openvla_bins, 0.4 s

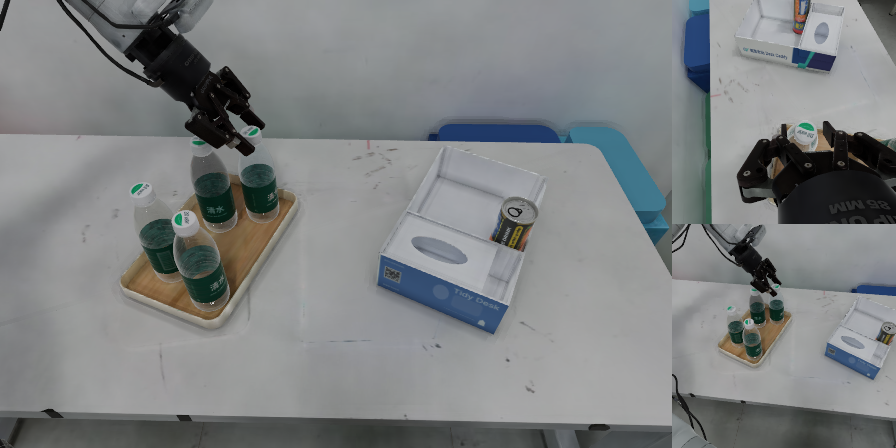R -132 -136 725, 63 58 52, -15 74 -65, 54. Camera 635, 1 -66 -75

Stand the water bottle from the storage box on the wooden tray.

123 117 116 128 128 128 204
